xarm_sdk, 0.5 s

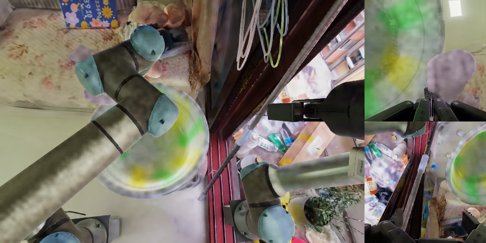R 257 -257 866, 46 -1 -89, 1 100 -1, 88. L 507 150 603, 22 43 -88, 32 81 48, 3. Camera 117 -9 1174, 39 -9 -92, -10 -99 5
right.set_servo_cartesian([257.3, -257.1, 865.9, -179.4, 27.5, 179.8])
right.set_gripper_position(850)
left.set_servo_cartesian([507.1, 149.6, 603.4, 151.2, 2.1, 157.2])
left.set_gripper_position(30)

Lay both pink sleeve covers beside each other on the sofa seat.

left.set_servo_cartesian([711.3, 303.7, 562.2, 153.4, 3.7, 166.9])
left.set_gripper_position(2)
